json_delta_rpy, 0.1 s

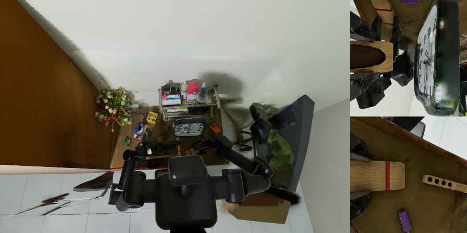R 233 -126 13, -13 42 -90, 96 28 0, 54. L 261 17 189, 15 -94 -30, 26 -25 93, 54. Camera 72 40 1344, 33 -1 -94, -4 -100 0

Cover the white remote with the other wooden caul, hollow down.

{"right": {"position": {"x": 0.0, "y": 0.0, "z": 11.5}, "grip": 0.12}, "left": {"position": {"x": -1.7, "y": 5.0, "z": -4.1}, "rotation": {"roll": 3.4, "pitch": 1.4, "yaw": 2.4}, "grip": 0.12}}
